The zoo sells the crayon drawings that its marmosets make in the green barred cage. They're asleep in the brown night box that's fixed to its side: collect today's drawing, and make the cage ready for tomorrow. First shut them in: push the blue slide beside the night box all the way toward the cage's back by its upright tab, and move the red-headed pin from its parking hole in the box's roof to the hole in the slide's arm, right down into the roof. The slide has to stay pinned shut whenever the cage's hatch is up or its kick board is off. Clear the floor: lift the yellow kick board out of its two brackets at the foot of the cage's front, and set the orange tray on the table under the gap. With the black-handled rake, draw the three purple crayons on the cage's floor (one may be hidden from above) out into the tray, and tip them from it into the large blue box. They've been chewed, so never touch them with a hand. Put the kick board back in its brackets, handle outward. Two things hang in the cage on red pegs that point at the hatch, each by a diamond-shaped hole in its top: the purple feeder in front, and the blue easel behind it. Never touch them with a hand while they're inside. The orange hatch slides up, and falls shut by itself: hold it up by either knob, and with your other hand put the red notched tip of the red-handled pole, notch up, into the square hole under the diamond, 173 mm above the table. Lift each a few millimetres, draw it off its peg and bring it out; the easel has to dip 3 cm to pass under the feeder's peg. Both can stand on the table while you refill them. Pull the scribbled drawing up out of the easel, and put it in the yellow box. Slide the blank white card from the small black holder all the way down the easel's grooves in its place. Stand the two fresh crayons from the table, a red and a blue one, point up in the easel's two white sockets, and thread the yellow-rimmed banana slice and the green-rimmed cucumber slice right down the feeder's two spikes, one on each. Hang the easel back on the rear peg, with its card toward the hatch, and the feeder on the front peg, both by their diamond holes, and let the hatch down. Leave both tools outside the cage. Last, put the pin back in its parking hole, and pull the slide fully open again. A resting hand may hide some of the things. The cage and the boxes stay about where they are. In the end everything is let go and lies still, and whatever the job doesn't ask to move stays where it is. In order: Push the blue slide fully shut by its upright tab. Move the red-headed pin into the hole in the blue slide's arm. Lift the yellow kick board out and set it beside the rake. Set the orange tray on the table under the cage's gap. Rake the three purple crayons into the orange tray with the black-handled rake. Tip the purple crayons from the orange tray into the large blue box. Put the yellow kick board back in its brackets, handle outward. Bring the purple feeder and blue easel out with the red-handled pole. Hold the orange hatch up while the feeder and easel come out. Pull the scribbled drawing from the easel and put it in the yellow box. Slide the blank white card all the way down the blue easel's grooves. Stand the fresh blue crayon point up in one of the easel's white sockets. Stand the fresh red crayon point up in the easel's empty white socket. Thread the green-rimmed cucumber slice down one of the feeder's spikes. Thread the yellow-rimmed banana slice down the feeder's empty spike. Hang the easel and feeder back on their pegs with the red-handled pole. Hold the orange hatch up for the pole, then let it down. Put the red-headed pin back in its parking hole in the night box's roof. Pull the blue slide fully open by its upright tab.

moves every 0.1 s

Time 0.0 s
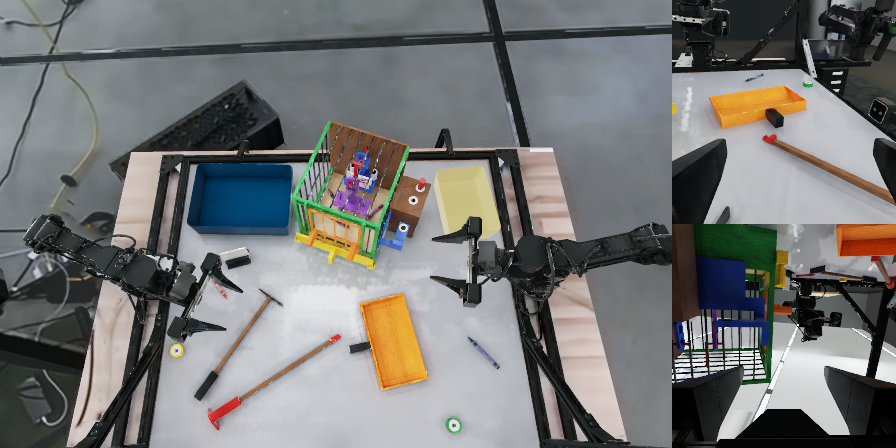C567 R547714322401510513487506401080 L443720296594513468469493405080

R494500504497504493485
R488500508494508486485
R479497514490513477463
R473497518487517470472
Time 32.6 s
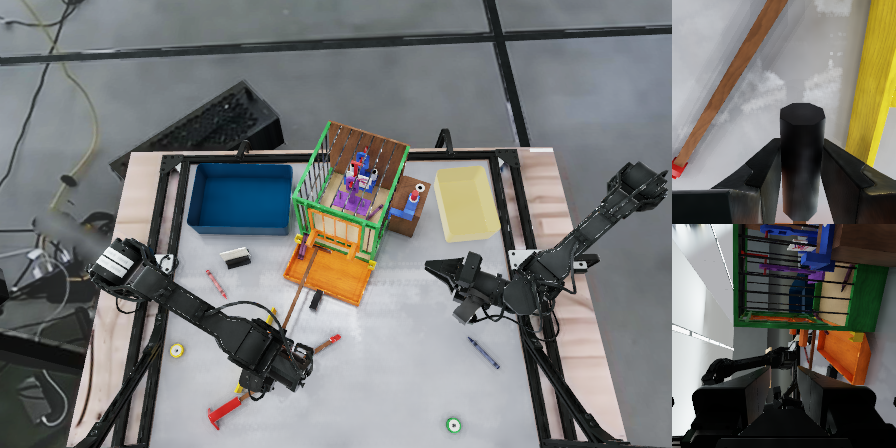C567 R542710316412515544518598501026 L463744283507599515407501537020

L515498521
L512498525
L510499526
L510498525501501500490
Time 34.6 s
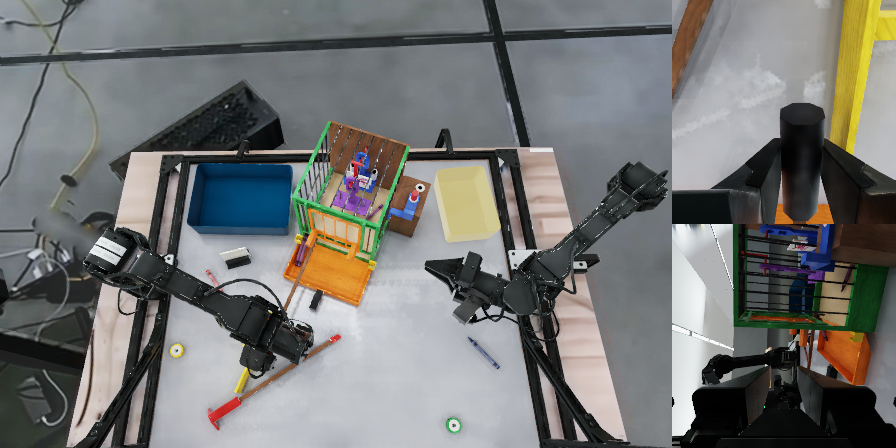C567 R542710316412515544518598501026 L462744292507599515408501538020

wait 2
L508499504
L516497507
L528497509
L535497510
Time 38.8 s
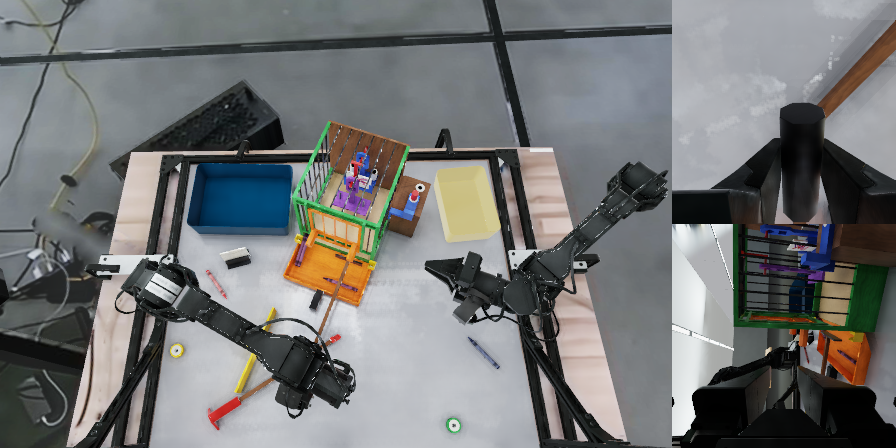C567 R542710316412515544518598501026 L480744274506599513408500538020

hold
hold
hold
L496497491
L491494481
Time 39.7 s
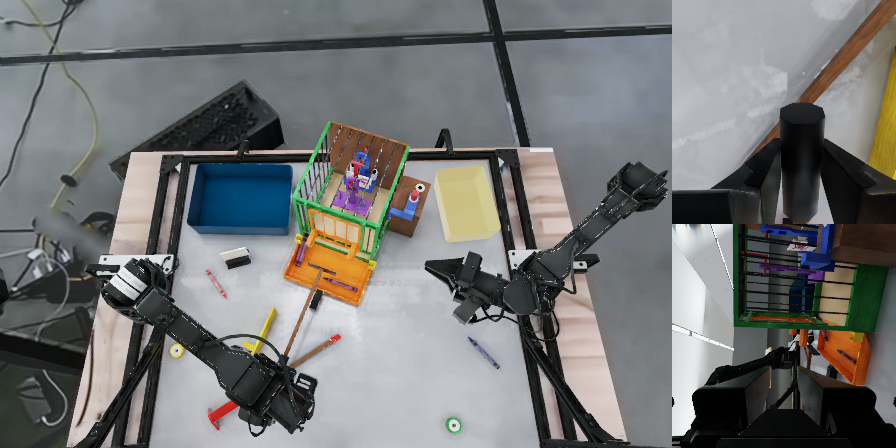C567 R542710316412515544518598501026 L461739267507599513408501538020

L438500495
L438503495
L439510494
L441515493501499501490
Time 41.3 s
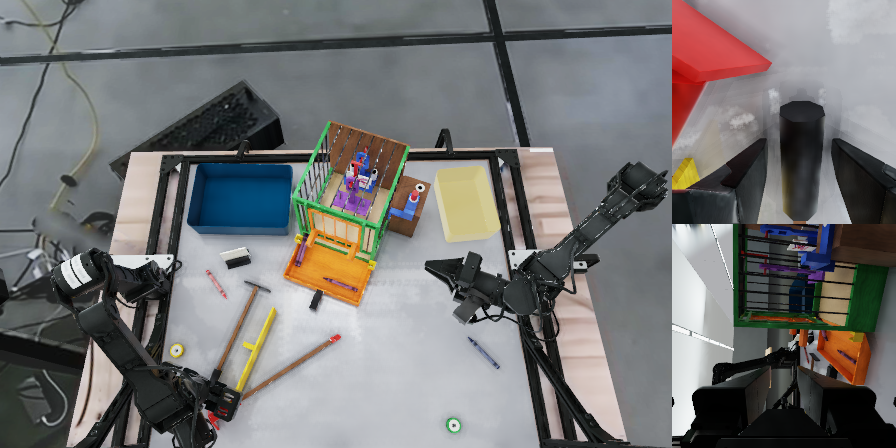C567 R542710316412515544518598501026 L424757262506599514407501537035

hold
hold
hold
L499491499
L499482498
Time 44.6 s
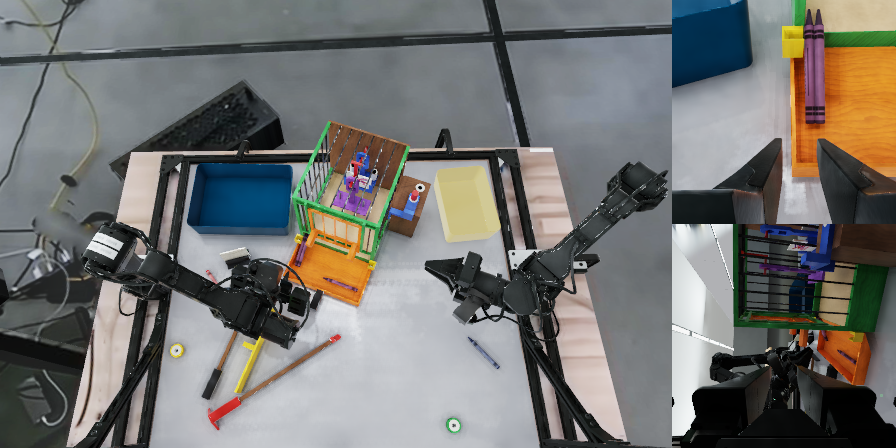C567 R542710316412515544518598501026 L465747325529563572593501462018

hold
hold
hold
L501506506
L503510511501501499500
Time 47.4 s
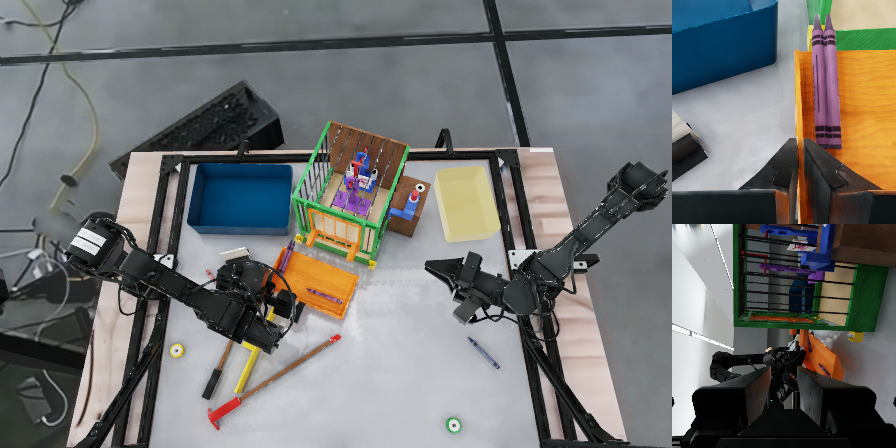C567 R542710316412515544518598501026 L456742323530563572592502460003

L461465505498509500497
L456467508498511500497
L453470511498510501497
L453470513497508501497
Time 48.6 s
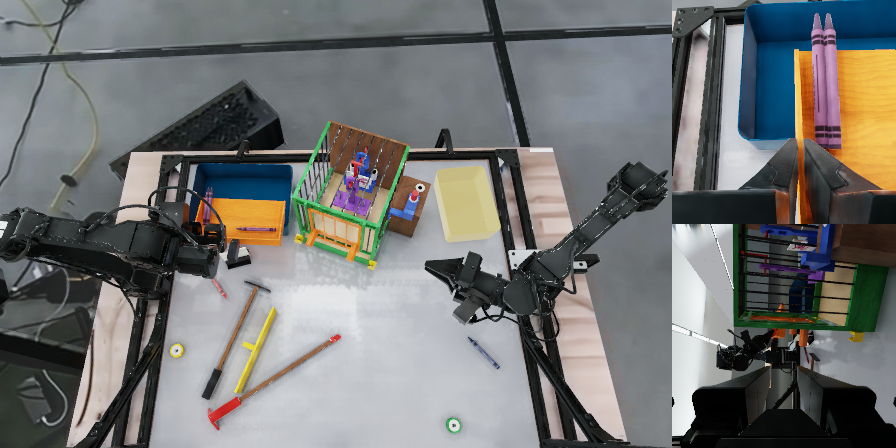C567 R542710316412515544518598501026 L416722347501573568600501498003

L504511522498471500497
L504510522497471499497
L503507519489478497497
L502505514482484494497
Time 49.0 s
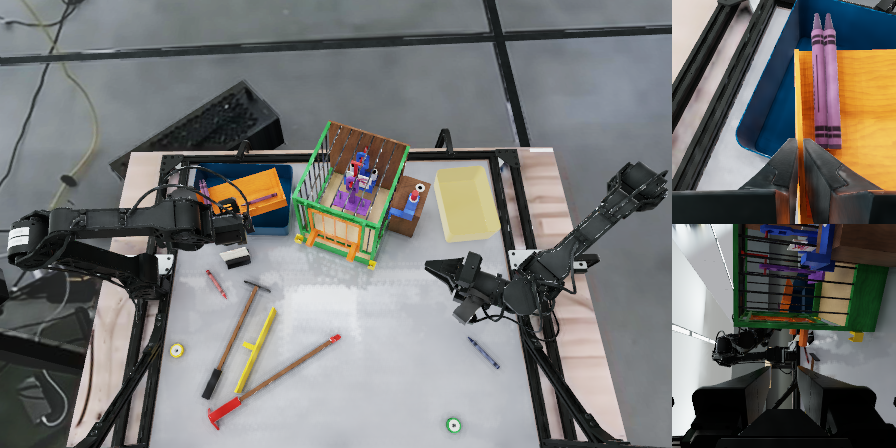C567 R542710316412515544518598501026 L417726355479577560595500532003

L501502509477493491497
L501499505475499490497
L500499505474500488497
L499500505474501489497
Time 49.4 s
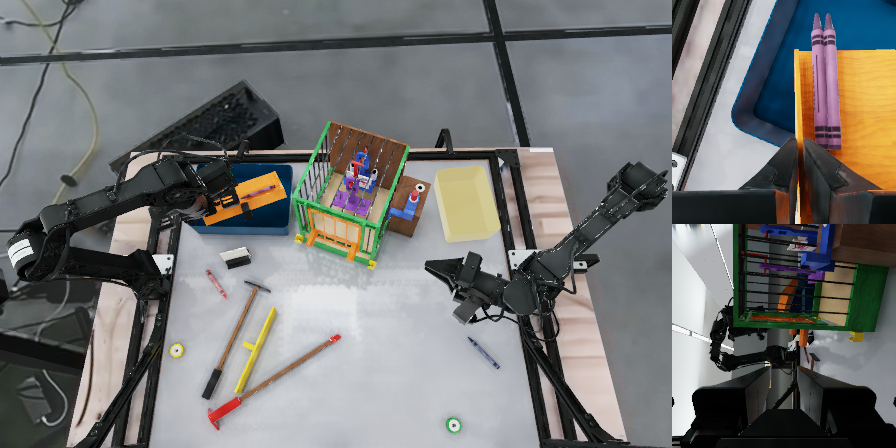C567 R542710316412515544518598501026 L417727357488595528593501536003

L498500506474500489497
L498499507474501489497
L498498509474501488497
L498497510474501489497
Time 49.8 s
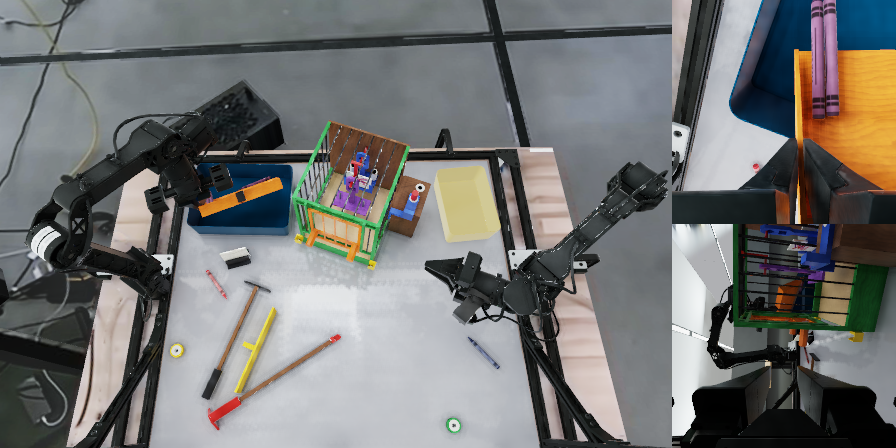C567 R542710316412515544518598501026 L416728360505599487593501537003

L497496509477500491497
L497495508480500492497
L499497505489500495497
L500498503497501498497
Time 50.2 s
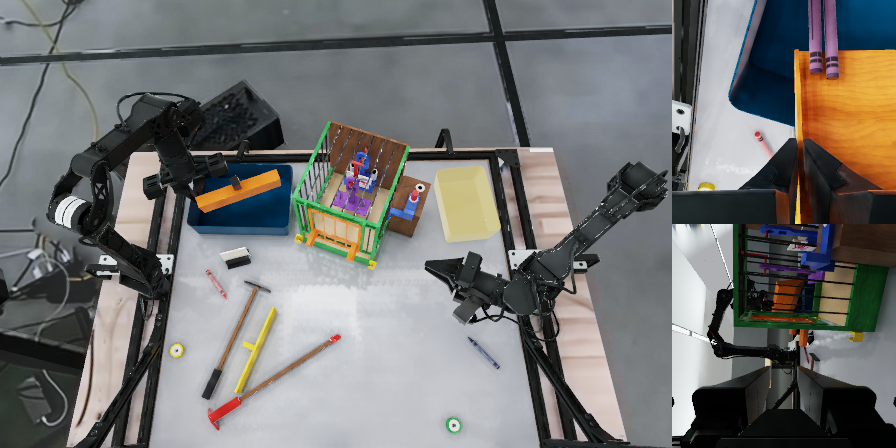C567 R542710316412515544518598501026 L415727362514592464593500537003

hold
hold
hold
hold
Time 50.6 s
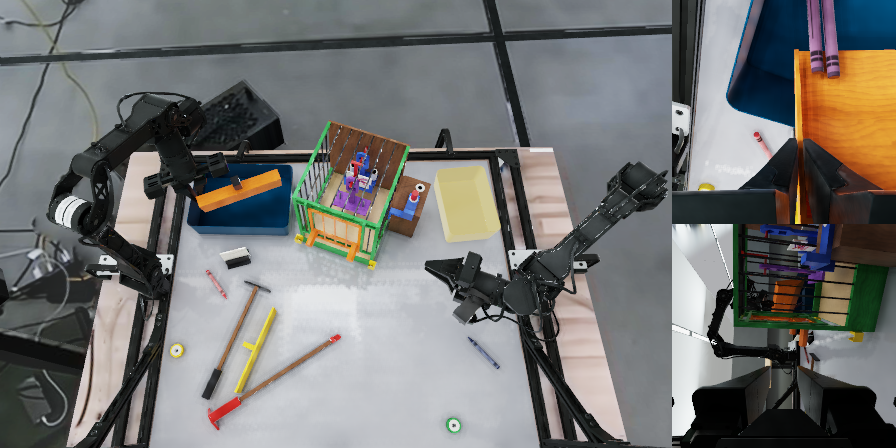C567 R542710316412515544518598501026 L415726363514593465593500536003

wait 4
L501501497508499503497
L502503494515499506497
L504504489526499511497
L505503489535500514497
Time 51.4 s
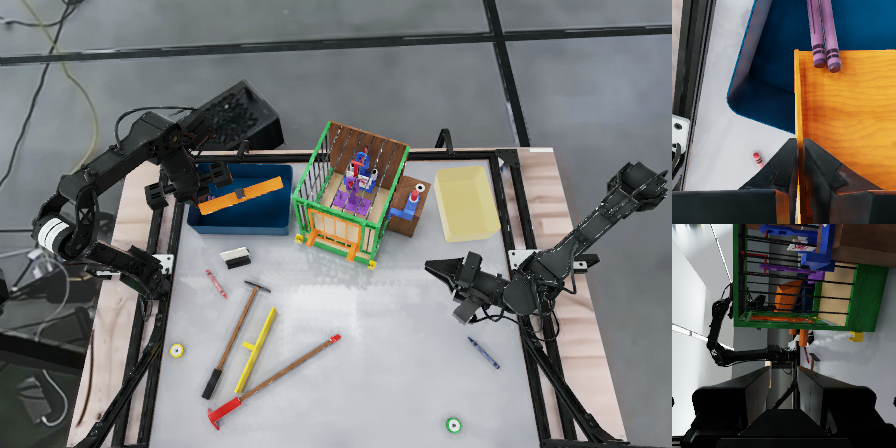C567 R542710316412515544518598501026 L416727360506598483593501536003

L504500490539499515497
L503498492540499515497
L502498493540499515497
L502499494540500515497
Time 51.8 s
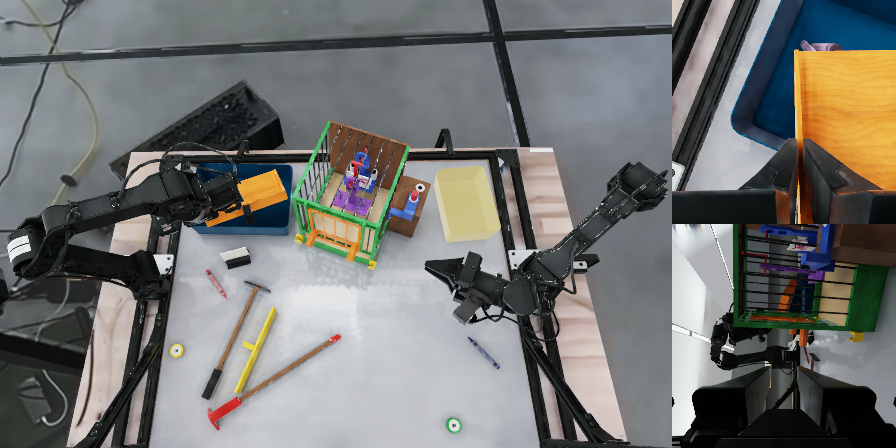C567 R542710316412515544518598501026 L418727356484591538593502536003

L503496488530515508497
L504493480520531503497
L505492474510540501497
L507492471506542500497
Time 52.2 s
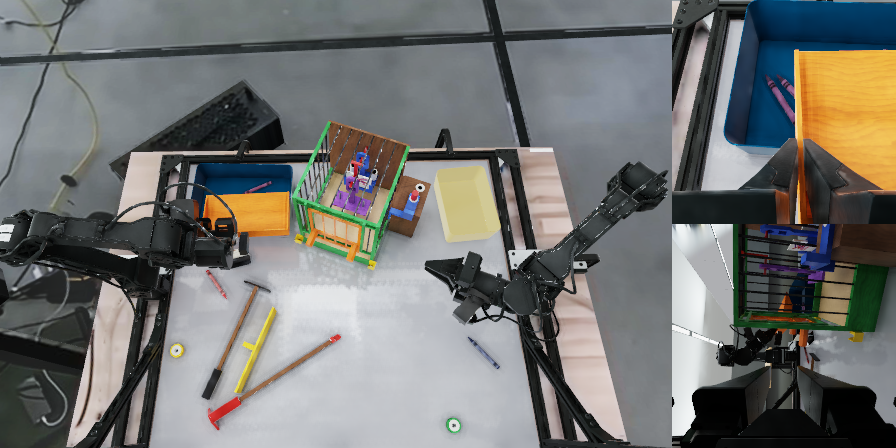C567 R542710316412515544518598501026 L420724348503572569600499496003

L517495463505542499497
L526499455506542498497
L536504452505529497497
L542508454504516497497
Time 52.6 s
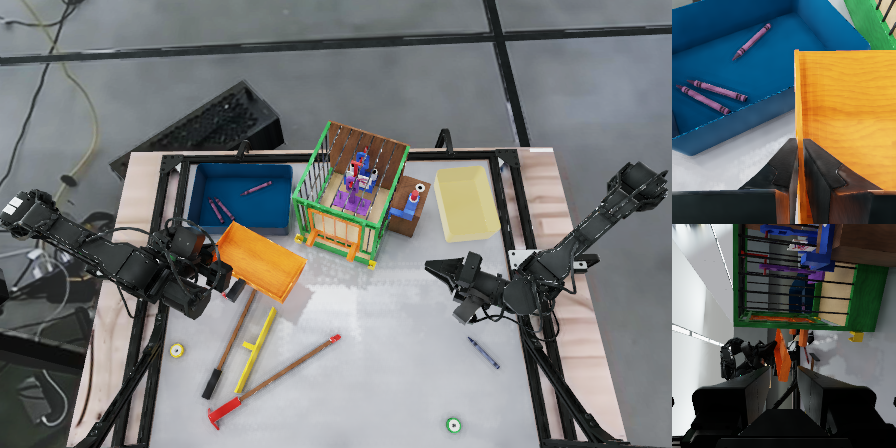C567 R542710316412515544518598501026 L431724331538567564586499449003

L547513458505502498497
L548517461504493498497
L551517465504492498497
L553515467503494498497
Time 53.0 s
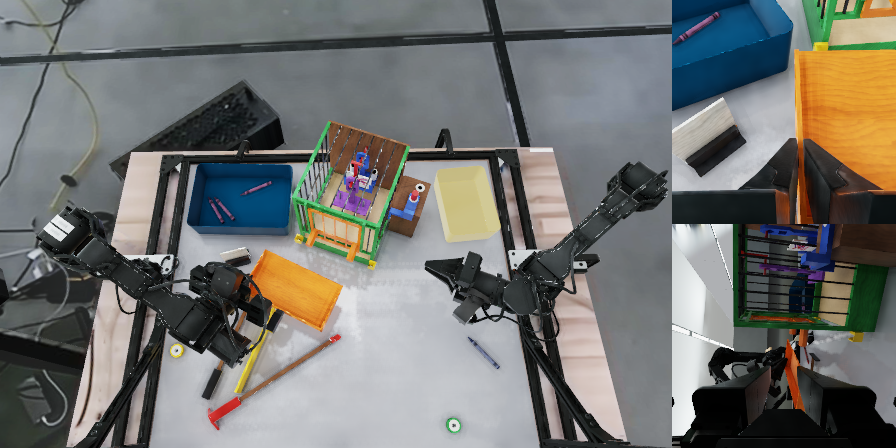C567 R542710316412515544518598501026 L451731316535563570589500455003

L557508471502509499497
L560502474501522499497
L563501479501525499497
L565502483501523499497
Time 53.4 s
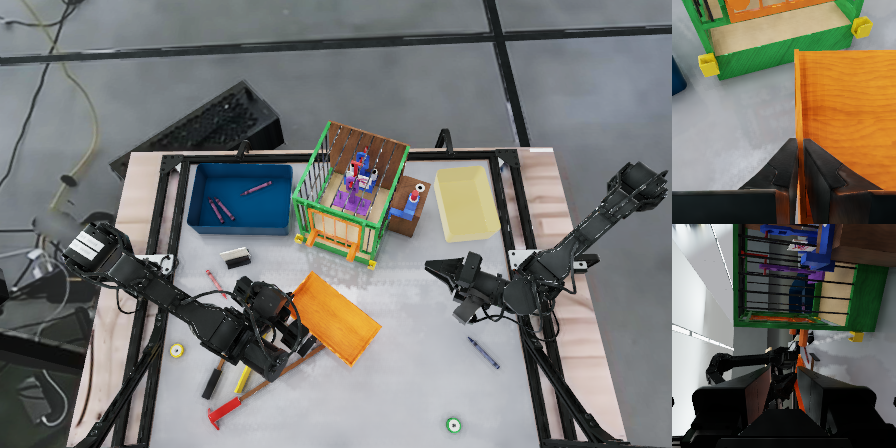C567 R542710316412515544518598501026 L475734306552562560575501434003

L564503488500519499497
L565503490500518499497
L565504491500518499497
L565505492501518499497
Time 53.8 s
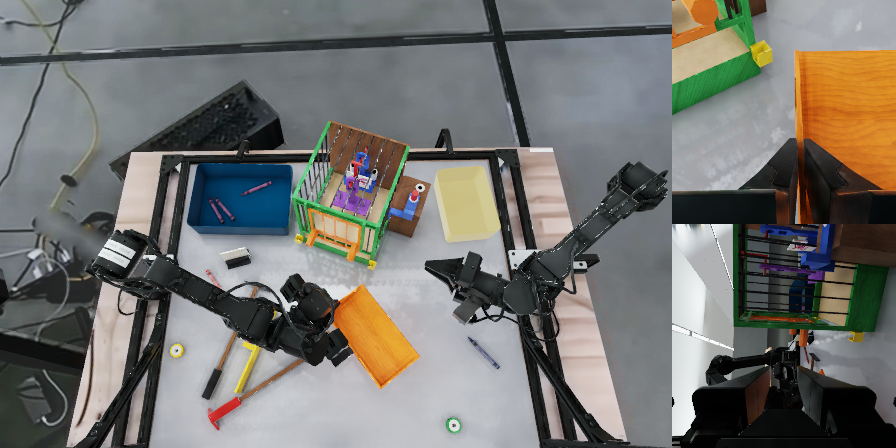C567 R542710316412515544518598501026 L497736303564562546559500419003

L565506493501518499497
L565506493501518499497
L565506495501520500497
L565507497501521500497
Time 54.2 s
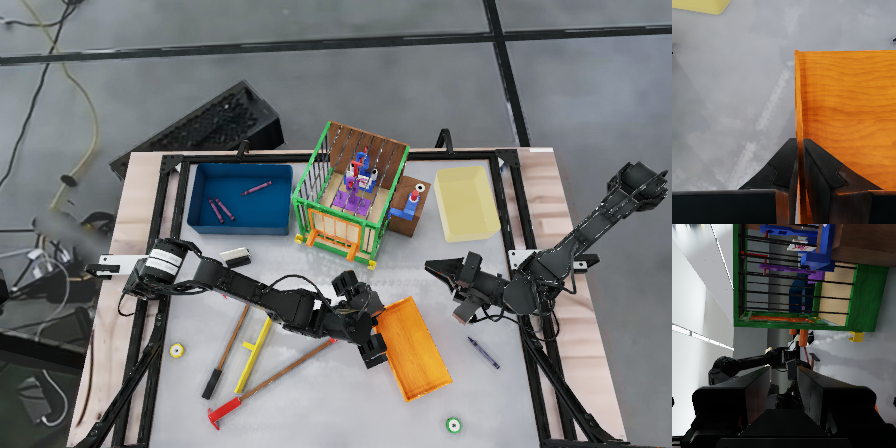C567 R542710316412515544518598501026 L526741300574562526532501405003

L558513504501528499497
L552518510502535499497
L531524508501524499497
L513525502500511499497
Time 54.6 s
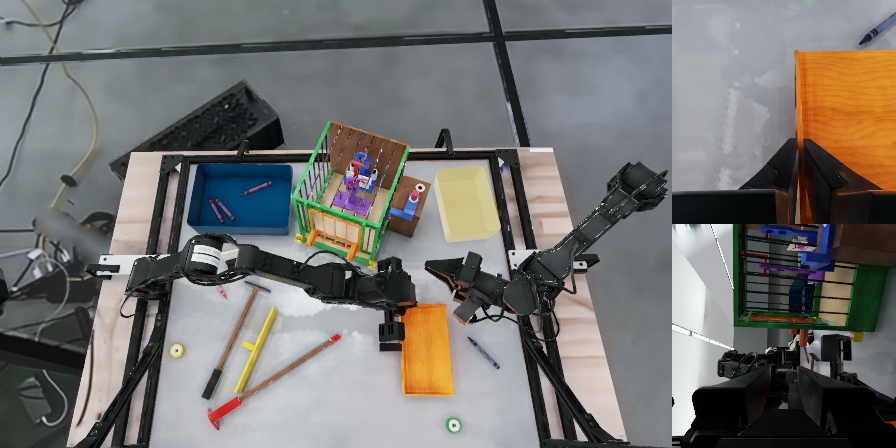C567 R542710316412515544518598501026 L542749304578562499497501400003

L502520498
L500511500
L500503500
L500502500
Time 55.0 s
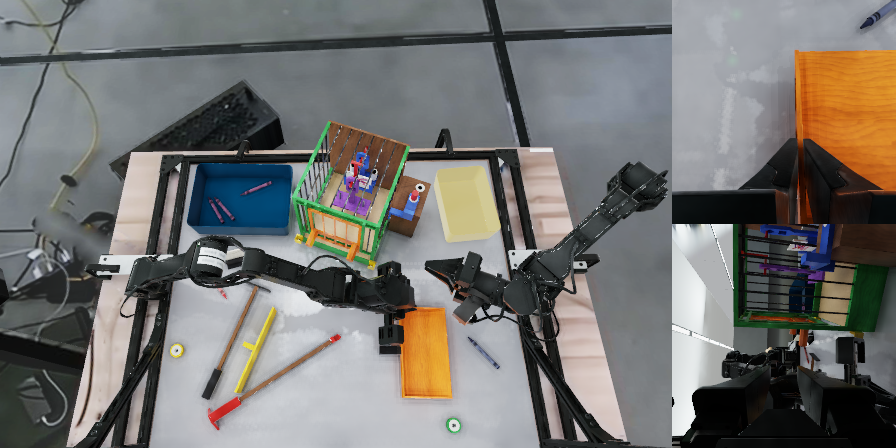C567 R542710316412515544518598501026 L543753303578562497497500400003

L500501500501500500519
L500501500501500500519
L500501500500500500515
hold
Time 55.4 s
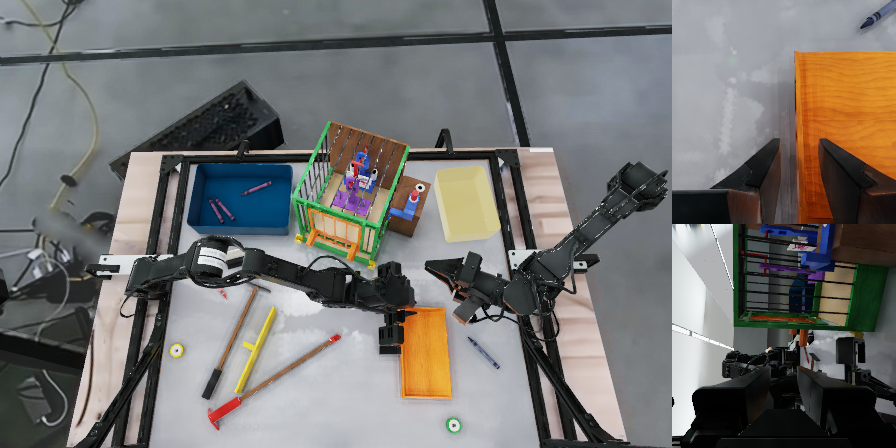C567 R542710316412515544518598501026 L543753303579562498497501400020

hold
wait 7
L492495500
L485489499
L482487500
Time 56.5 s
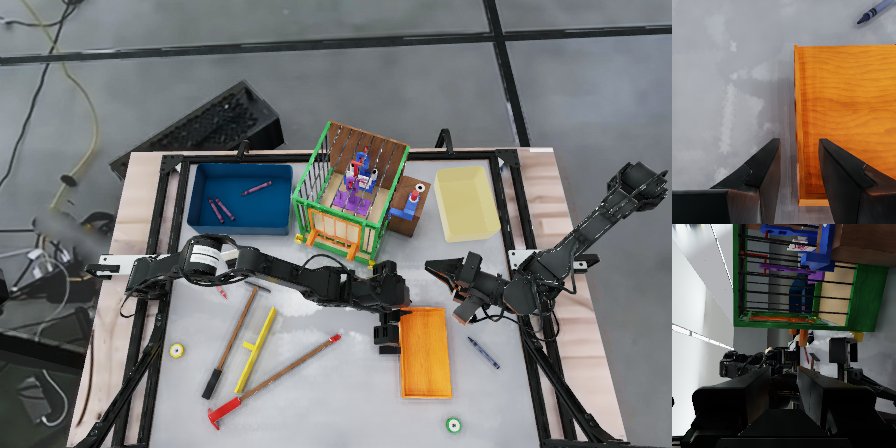C567 R542710316412515544518598501026 L539751303578562498496501400021

L483487500500500501500
L481487495
L478488490
L467484480500502500500
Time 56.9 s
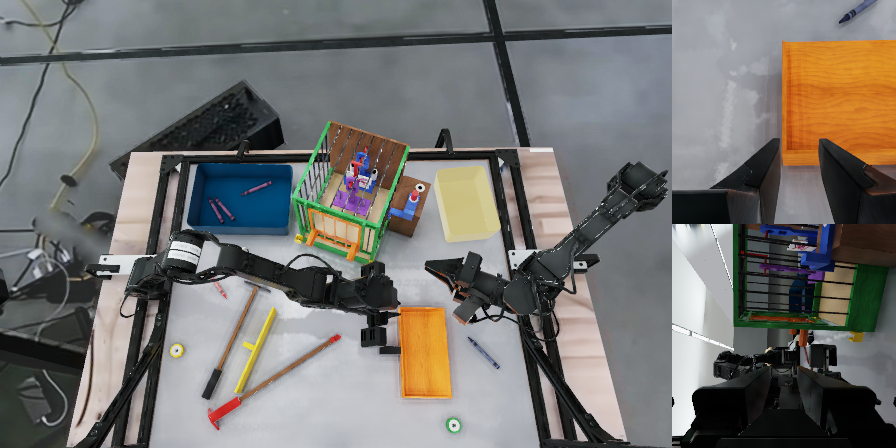C567 R542710316412515544518598501026 L530746300578563497496501400021

L457481473500503500500
L451477470500503500500
L450477470500503501500
L449478471500503501500
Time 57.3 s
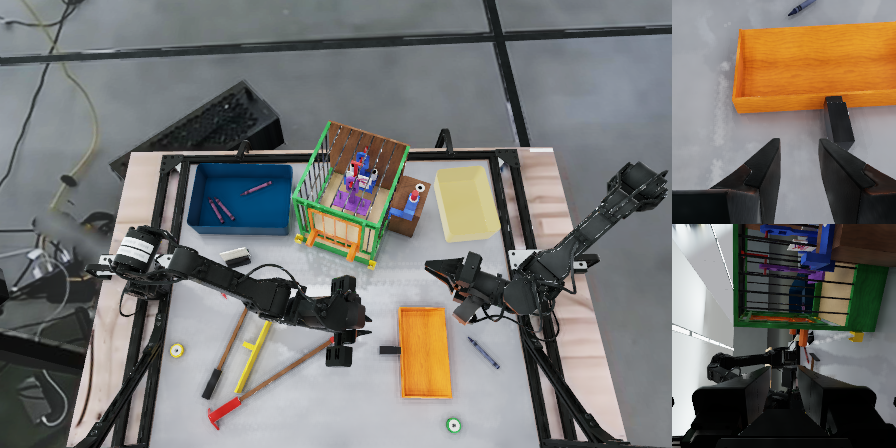C567 R542710316412515544518598501026 L512736288577563494492501400021

L448480472500504500500
L444486477500504500500
L442490481500504500500
L439499488500504501505
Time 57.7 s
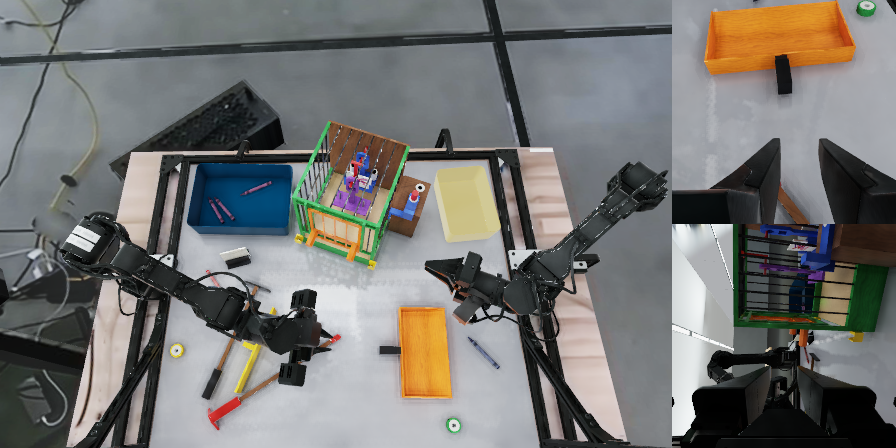C567 R542710316412515544518598501026 L489731279577563490486501401021

L438503492500505501505
L438510496500505501505
L439513499500505501500
L440519504501505501500
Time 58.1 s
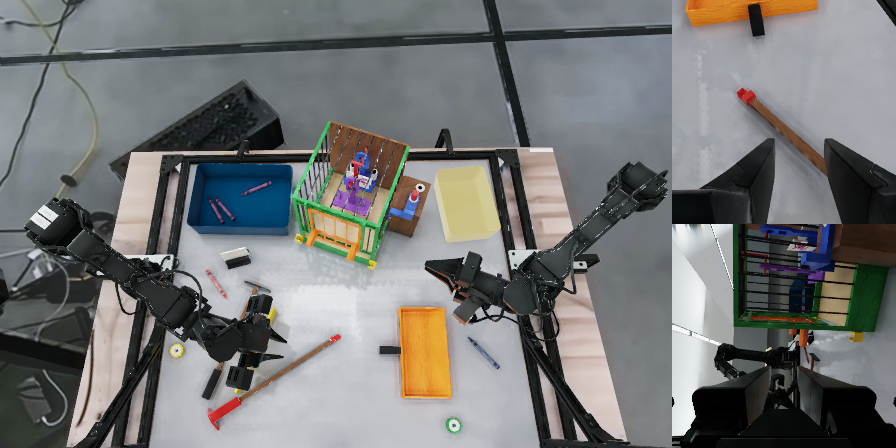C567 R542710316412515544518598501026 L467733277575564485480501402026

L442522507500506500500
L445526510500507500500
L448528512500507501500
L464526512501508501500
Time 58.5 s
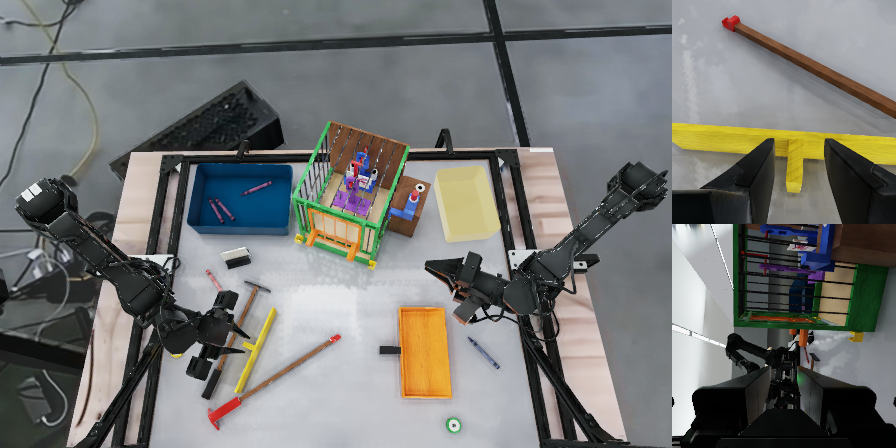C567 R542710316412515544518598501026 L445743281573564478471501404027

L478524511501510501500
L492513505500507500500
L497504500
hold
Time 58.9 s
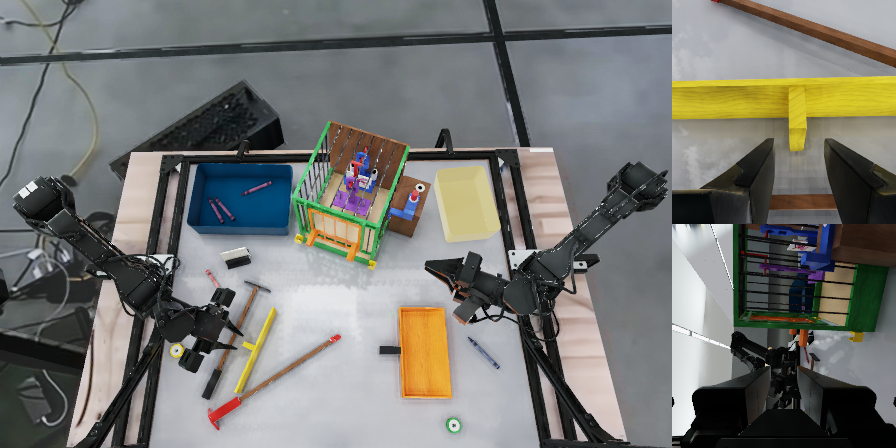C567 R542710316412515544518598501026 L439749284570565472462501407027

hold
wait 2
L508505497
L515510495500499499500
L517512494
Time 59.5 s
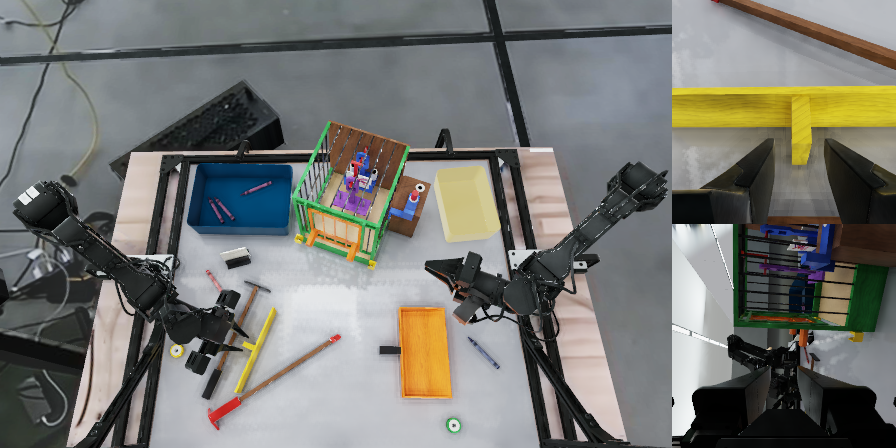C567 R542710316412515544518598501026 L442751283571565473464501407027

L515513493
L509508497500500500473
L503502498499500500473
L500500499500500500485
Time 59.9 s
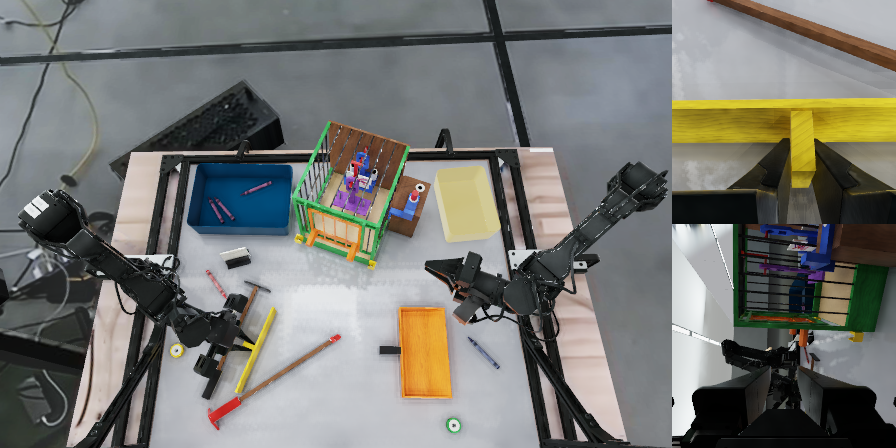C567 R542710316412515544518598501026 L446754281572564473464501407010

L500500500500500500490
L499500500500501500490
L499501500500500501490
hold
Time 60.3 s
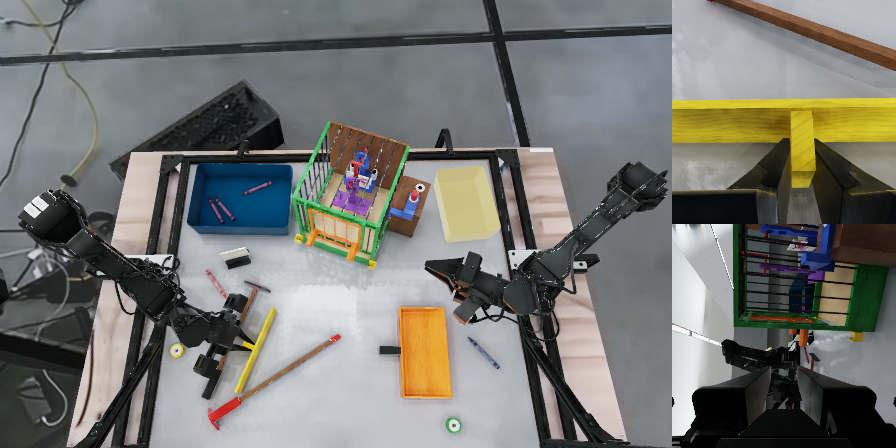C567 R542710316412515544518598501026 L446754281571564473464501407010

hold
hold
hold
L501488501
L501476502
